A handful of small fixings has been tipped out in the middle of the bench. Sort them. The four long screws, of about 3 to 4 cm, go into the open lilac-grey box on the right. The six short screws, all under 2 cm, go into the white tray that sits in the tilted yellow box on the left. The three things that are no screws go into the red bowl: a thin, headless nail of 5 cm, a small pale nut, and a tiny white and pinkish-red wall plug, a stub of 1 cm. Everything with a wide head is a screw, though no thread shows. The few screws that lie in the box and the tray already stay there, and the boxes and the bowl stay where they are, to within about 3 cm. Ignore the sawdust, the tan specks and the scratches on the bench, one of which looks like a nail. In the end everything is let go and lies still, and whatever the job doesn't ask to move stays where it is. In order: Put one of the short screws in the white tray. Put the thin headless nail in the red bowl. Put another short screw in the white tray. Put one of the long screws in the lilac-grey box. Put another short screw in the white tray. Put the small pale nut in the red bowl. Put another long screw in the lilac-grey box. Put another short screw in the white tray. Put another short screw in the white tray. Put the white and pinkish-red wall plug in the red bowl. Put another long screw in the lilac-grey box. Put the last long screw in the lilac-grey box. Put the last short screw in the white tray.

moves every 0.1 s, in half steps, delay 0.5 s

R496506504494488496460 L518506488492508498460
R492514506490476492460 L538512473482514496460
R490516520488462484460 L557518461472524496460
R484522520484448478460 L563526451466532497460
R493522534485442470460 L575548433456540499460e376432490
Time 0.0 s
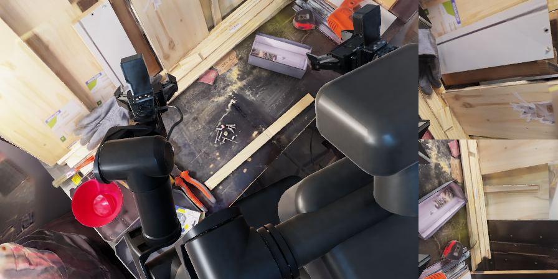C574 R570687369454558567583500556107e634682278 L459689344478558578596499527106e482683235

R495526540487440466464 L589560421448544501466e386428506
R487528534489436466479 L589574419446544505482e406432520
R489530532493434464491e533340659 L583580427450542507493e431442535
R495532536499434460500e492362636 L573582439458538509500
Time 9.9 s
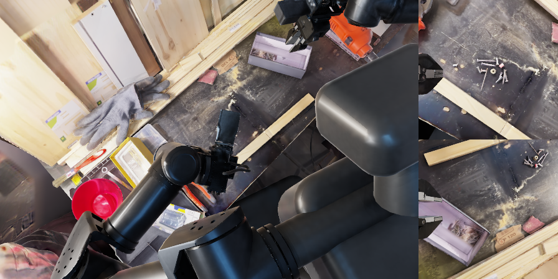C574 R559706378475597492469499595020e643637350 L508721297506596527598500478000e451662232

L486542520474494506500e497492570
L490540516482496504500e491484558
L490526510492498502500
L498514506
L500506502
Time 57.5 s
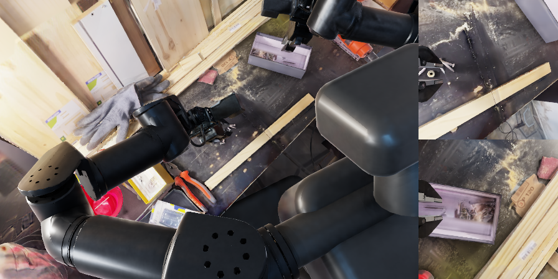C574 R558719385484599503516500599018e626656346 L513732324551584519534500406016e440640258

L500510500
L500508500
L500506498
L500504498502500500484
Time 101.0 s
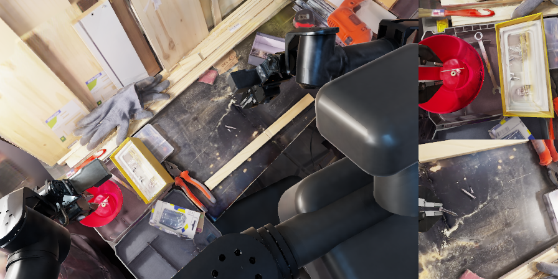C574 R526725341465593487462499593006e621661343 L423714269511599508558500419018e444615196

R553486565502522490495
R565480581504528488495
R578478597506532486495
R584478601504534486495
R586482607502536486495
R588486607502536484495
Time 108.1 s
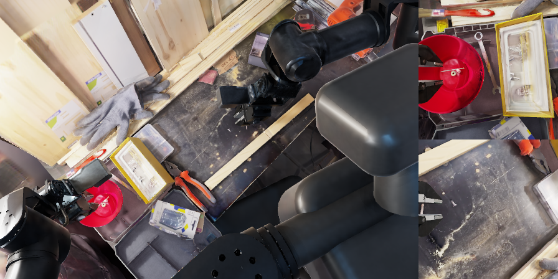C574 R523725330464593495486500599015e610648353 L423714269511599508558500419018e444615196

hold
hold
hold
hold
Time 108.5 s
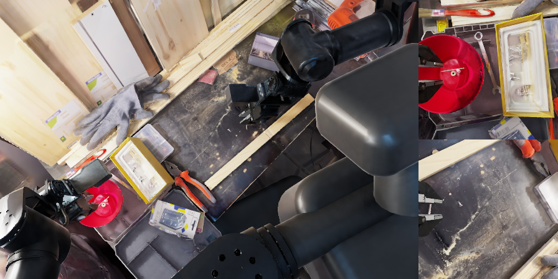C574 R525725330462593495486500599015e613647354 L423714269511599508558500419018e444615196

hold
R502502500502486496509
R502502502502474492509
R502500508506460488506
R504502512508448486500
R506504514512440484495
R506504518514436486495
R506506518516432486500
R508508520518434486500
R508508518520434488500e448452501
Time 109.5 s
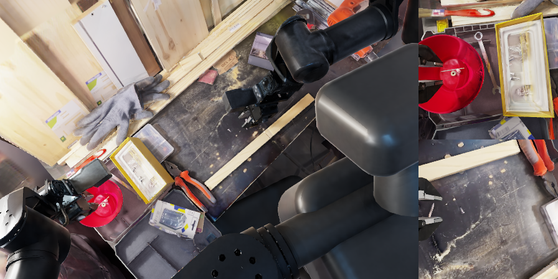C574 R526726329473595486459501591023e607640356 L423714269511599508558500419018e444615196

R508510518520434490500e456462497
R508512510516442494500
R506514514516452496500
R504514512512466496500
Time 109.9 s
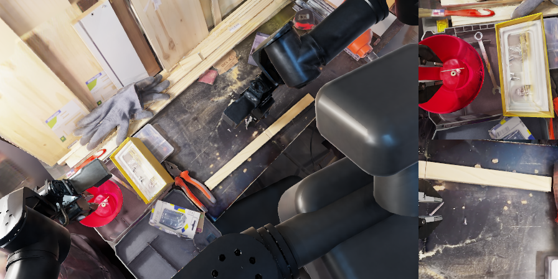C574 R527728330489598485421501561019e596628359 L423714269511599508558500419018e444615196

R502512508508478498500
R500506508506490500500e504510500
R500502506e510514502
hold
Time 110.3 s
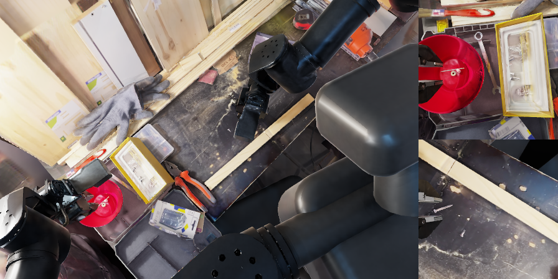C574 R528731332498600495402500522019e588621359 L423714269511599508558500419018e444615196

hold
hold
hold
hold
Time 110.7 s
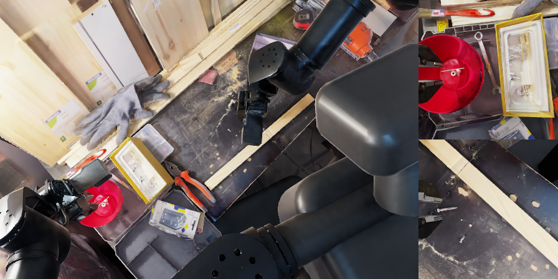C574 R529732333500600499401500512019e586620358 L423714269511599508558500419018e444615196

hold
R498504500
R498508498
R498512496
R498514496e508526498
R500514496e512528498
R502512494
R500512498
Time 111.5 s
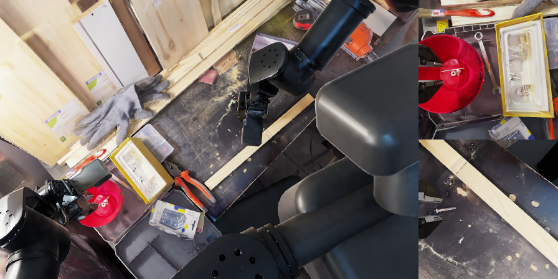C574 R529733333500600498401500512019e586622358 L423714269511599508558500419018e444615196

R498512500
R498514498
R498514498e510526498
R500510498e514526498
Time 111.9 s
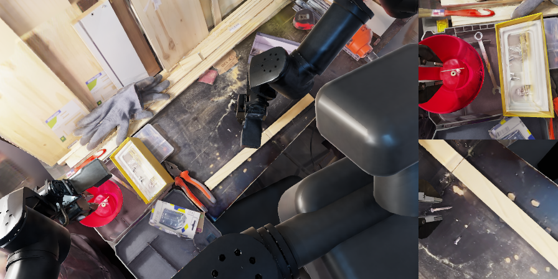C574 R529735331500600498401500512019e587625358 L423714269511599508558500419018e444615196

R502510496
R500508500
R500506502
R500504500
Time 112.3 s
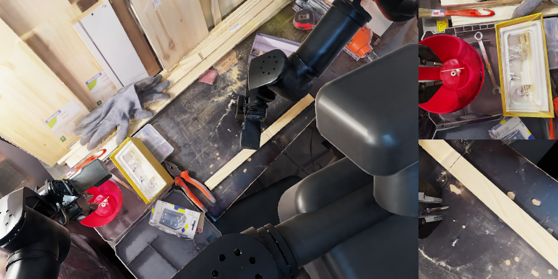C574 R528737332500600499401500511019e587628357 L423714269511599508558500419018e444615196

R498504500e510516498
R498504500e512518498
R502506496
R500504498
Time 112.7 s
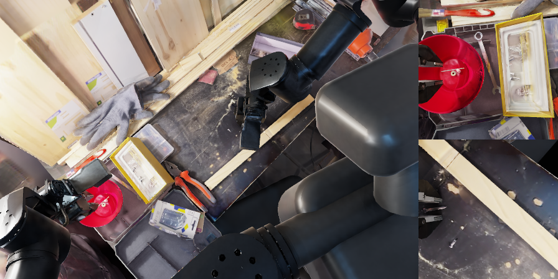C574 R528739332500600499401500513019e589631357 L423714269511599508558500419018e444615196

R500500500
hold
hold
hold
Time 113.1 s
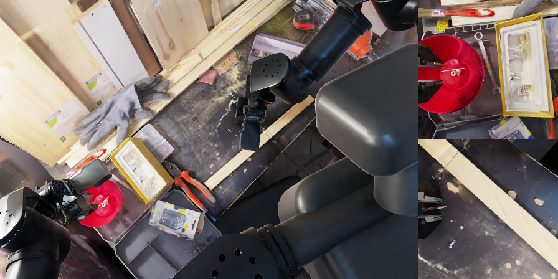C574 R528739332500600499401500512019e590633357 L423714269511599508558500419018e444615196

R500502500500500500481
R500502500500500500481
R500502500500500500490
R500498500500500500495
R500498500500500500495
R500498500500500500495
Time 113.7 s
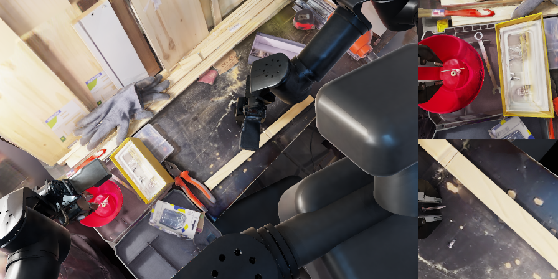C574 R528739332500600499401500512011e590633357 L423714269511599508558500419018e444615196

R502482504498504500495
R504464506494506500495
R506446526478522504495
R509434542464538509495
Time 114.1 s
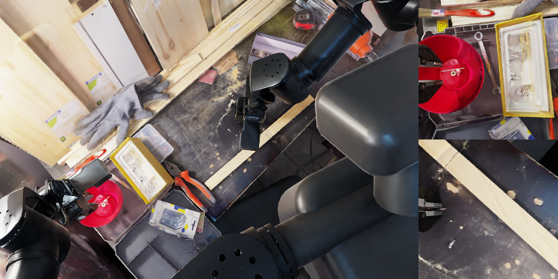C574 R528739332500600499401500512005e591632357 L423714269511599508558500419018e444615196

R511446558464544513495
R509462554466540515495
R511482538476528510495
R506490526488518508495
R502496508494508504495
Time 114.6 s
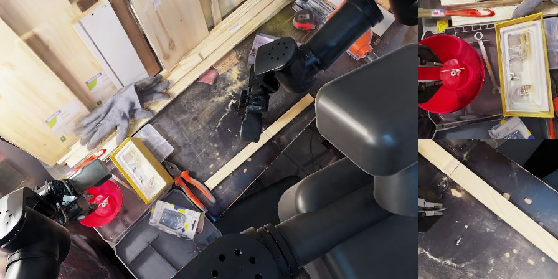C574 R530730334497598482404501527005e600630359 L423714269511599508558500419018e444615196

R502500504e510510496
Re506508498
hold
hold
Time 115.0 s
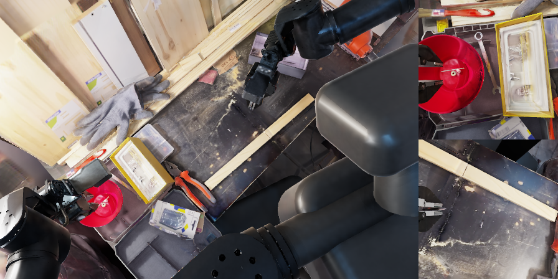C574 R532725342483593468411500546005e614630360 L423714269511599508558500419018e444615196

hold
R510494520502516498495 L520498514500490500507
R521488538504530498495 L540494525500480500507
R535482561508548496495 L573492547500472502500
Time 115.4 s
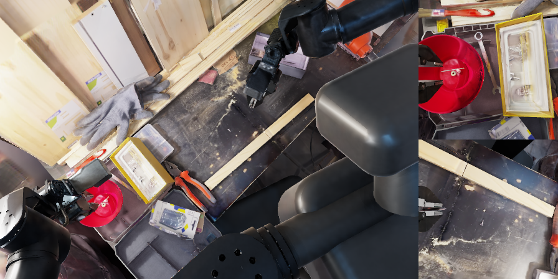C574 R532725342483593467412500547005e617631360 L423714269511599508558500419018e444615196

R545478577510560492495 L591490560498464502500
R554476589510568490495 L605490570498462500492
R531484553506542494495 L567492547500478502492
R533486555504544494495 L549492541500484502494
R523492536502532496495e516514492 L549496531498478502500
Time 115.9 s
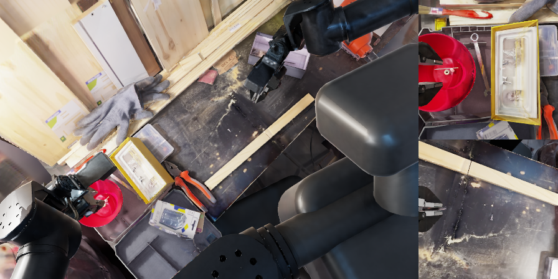C574 R536723349479594474424501565005e621630359 L430713273509599509571500430024e442616199

R535490559504544494495e516518490 L571494553496470504500
R549492575502566488495 L593500568496456502500
R558508597504576486495 L613506580494446502500e484524634
R554528593502574488495 L631514586492438502500e494542640
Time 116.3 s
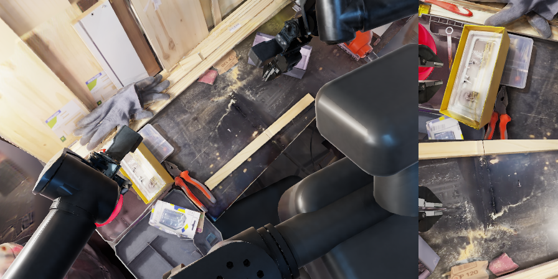C574 R545720363478597487455501589005e628629358 L447712282507599510585499448017e437616212

R535560551498544492495 L645524588490434500500e506556640
R512582518498518496495 L647532584488432500500e518566634
R502570496 L639542574488438500500e530572620
R502548494 L625546560492452498500
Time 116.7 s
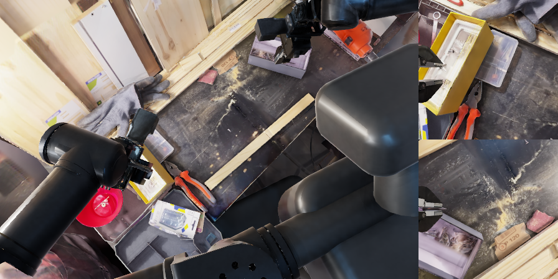C574 R555719379482598500496499600005e629633357 L460712292503599510595500468017e433617230

R498522498 L613546558494456496500
R500508496 L611548558496456496500
L595550548496462498500
L583550537496468496500
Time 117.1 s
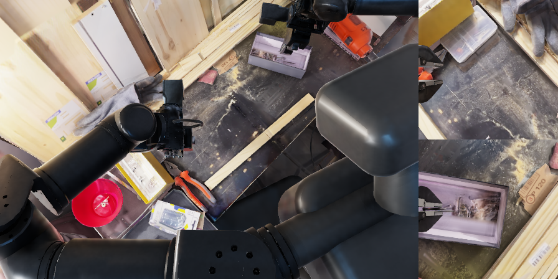C574 R559731386487599503517500599005e626640355 L486717310498600507599501513017e436627252

L554540525496478498500
L534532513496488498500
L516518508
L508506502
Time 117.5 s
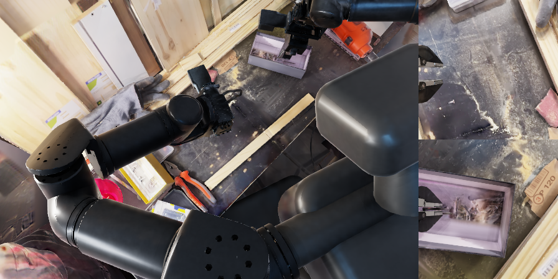C574 R559734386487599503517500599005e625642354 L507726322498600504590500544017e445640269

hold
hold
hold
R498500502500498500514 L500512504
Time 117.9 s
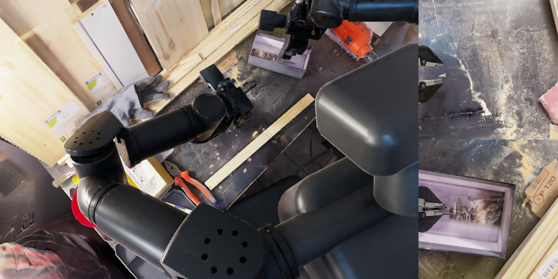C574 R559734386487599503517500599005e625642354 L514732326499600501585500553017e452646275

R498500502498498500508 L496524508
R500480500500500500505 L494528506
R500460502 L494526504
R502434502500500502540 L498520500
R504420504500500502540 L500516498
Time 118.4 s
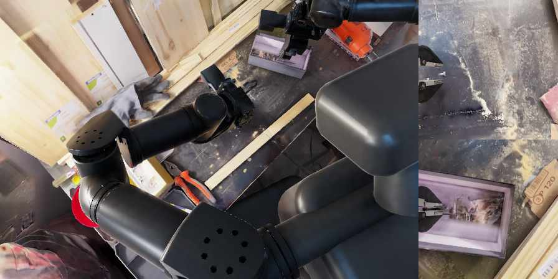C574 R559734386487599503516500599007e625641354 L515733327499600502584500554017e452647275

R506424506500500500540 L502514498
R508436504500498500528 L500512498
R506458502500498502516 L500506498500500500483
R506476502502500500507 L500502498500500500483
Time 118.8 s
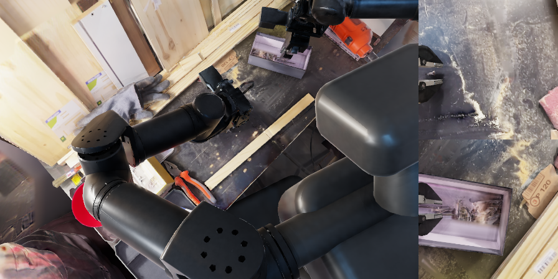C574 R560727385487599502516501599024e627639355 L513738328499600502584500554017e454648276

R506490498e504478506 L500502500502502500492
R500496498e500480506
R504496508
R500498504
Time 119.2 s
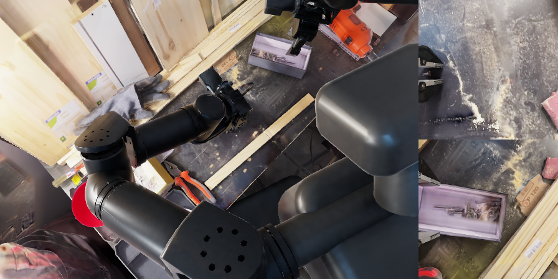C574 R561715386486599502516500599068e630633356 L514740328499600501584500554008e454649276

hold
hold
hold
hold
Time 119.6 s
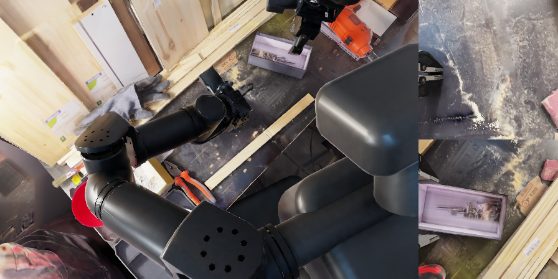C574 R561713386487599503516499599069e631631357 L514740328500600502584499554005e454649276

L494478492502506504496
L490454486506512506496
L478438478518528508496
L467436467528542512496
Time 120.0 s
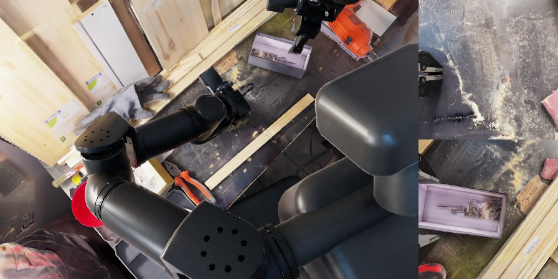C574 R561713386487599502516500599069e631631357 L514739328500600502585499553005e454649276

L467452463526540510496
L475468468520534506496
L482482480514522504496
L490490488508512502496
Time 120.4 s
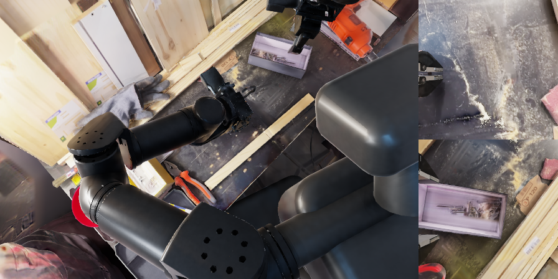C574 R561713386487599502516500599069e630631357 L511732325496600509590500544005e450645272

L498494496504506502496
L500496502
L500496504
L500496504
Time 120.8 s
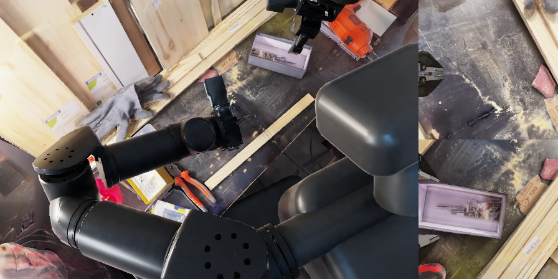C574 R561713386487599502516500599069e630631357 L506726319495597525598500521005e442639265

L500498502
hold
hold
hold
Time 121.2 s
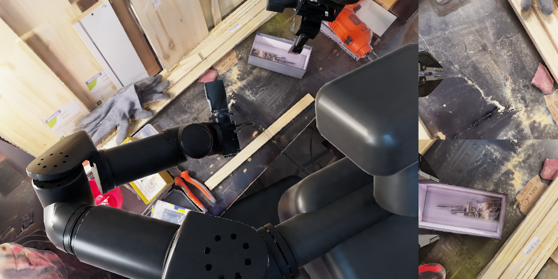C574 R561713386487599502516500599069e630631357 L505725318495596527598500518005e440636261

L478486494502508500496
L456472485502516500496
L418460475502526500496
L397452468504534500496
L373452464506538502496
L365456458506542502496
L361466458506542502496e498462372
L414478475504522502496
L426486475502520500496
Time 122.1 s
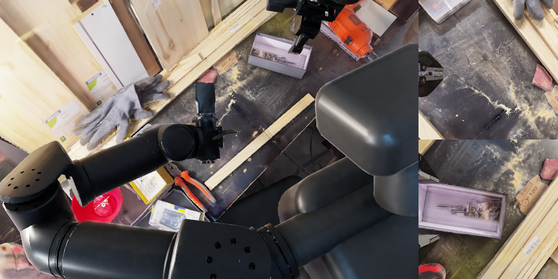C574 R561713386487599502516500599069e630631357 L492718312502596529600499497005e435628249

L448492477502522498496
L420502471502520500496
L444510475502520498496
L419518463500524500496
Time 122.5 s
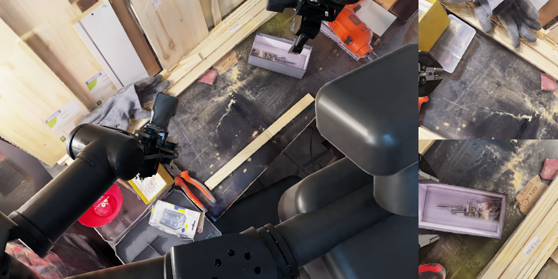C574 R561713386487599502516500599069e630631357 L468712305509595531596501470005e433619228

L446514473500522498496
L466546477498504498496
L486574490500506498496
L490572486
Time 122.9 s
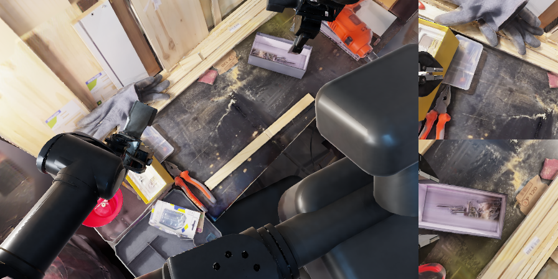C574 R561713386487599502516500599069e630631357 L455712300515594530589501454005e435617218

L500550488
L504522496
L504508496
hold
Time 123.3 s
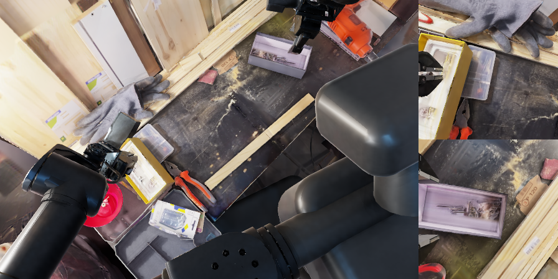C574 R561713386487599502516500599069e630631357 L446720298519594530582501443004e436618214

hold
L502502498500498498514
L502502498500498498508
L498476498
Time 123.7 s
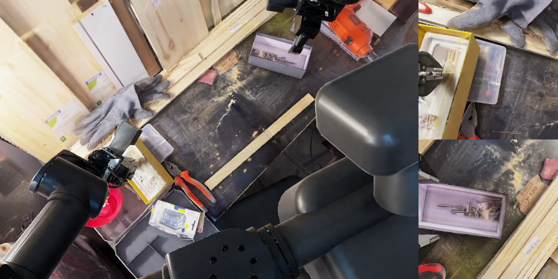C574 R561713386487599502516500599069e630631357 L446726296519594528582501443004e435619217

L496450496
L484422488502500500540
L476408474502500500540
L469424467502498502540
